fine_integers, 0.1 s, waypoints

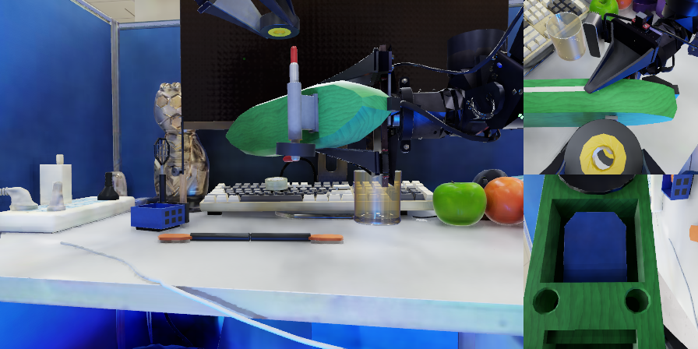R 463 -93 160, 19 98 -2, -9 0 -100, 76. L 413 -30 261, 40 -64 -66, -83 -56 5, 44. Camera -33 -16 111, 100 0 -4, 0 -100 0
46273,-9265,16050,-15726,2262,-779,7604,41311,-3022,26120,22462,-11570,9864,4381

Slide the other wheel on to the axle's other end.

46170,-9268,17567,-15652,1623,-1248,3456,41946,-4478,25565,22439,-11531,9722,0
